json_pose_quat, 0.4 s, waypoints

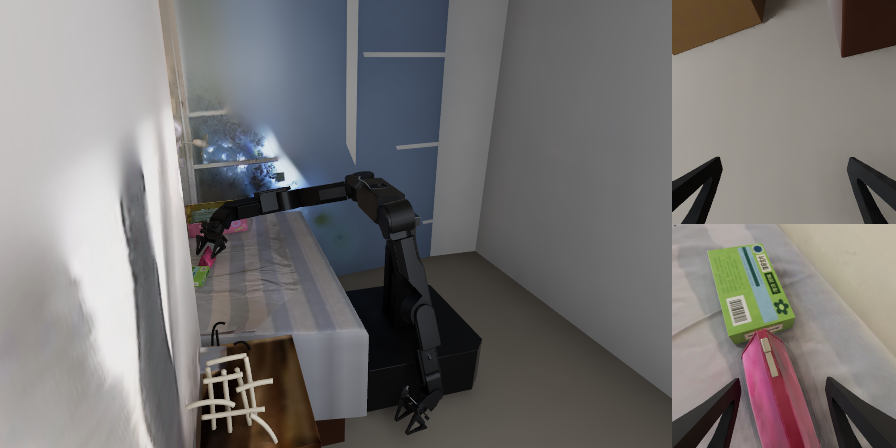R 816 -84 53, 46 60 -66, 84 -54 10, 66. L 156 455 -492, 79 20 -58, 0 -95 -32, 99. Base. Camera 717 1547 796, -25 -90 -37, -96 26 0
{"right": {"position": [0.816, -0.084, 0.053], "rotation": [0.156, -0.788, -0.455, -0.384], "gripper": 0.066}, "left": {"position": [0.156, 0.455, -0.492], "rotation": [0.147, -0.886, 0.072, -0.433], "gripper": 0.099}, "base": [0.000, 0.000, 0.000]}

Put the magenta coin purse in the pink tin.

{"right": {"position": [0.816, -0.083, 0.053], "rotation": [0.155, -0.789, -0.454, -0.385], "gripper": 0.000}}
